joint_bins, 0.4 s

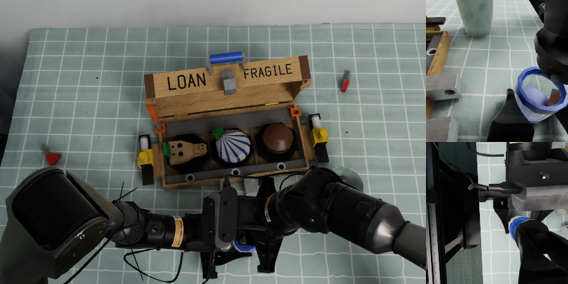R joints 56 83 -49 14 45 -48, 144 -36 107, 1 34 -94, 100 -1 0, 22. L joints -45 116 -26 48 -58 -7, 145 -33 16, -1 -87 -49, -100 1 0, 46. Camera 3 0 849, 38 3 -93, 0 -100 -3

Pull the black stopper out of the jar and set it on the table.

124 116 140 120 124 145 0 128 128 128 129 129 127 155
